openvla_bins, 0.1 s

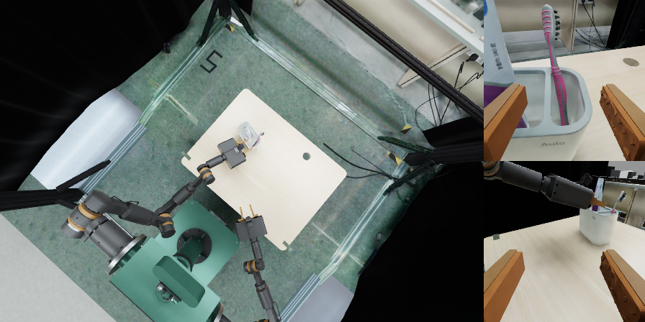R 20 238 1194, -25 -94 21, 97 -26 1, 43. L 34 -86 1261, 83 -44 35, 50 86 -12, 41. Camera 1395, 0 -8 -100

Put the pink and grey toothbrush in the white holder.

128 128 128 128 128 128 154 109 132 119 128 128 128 195
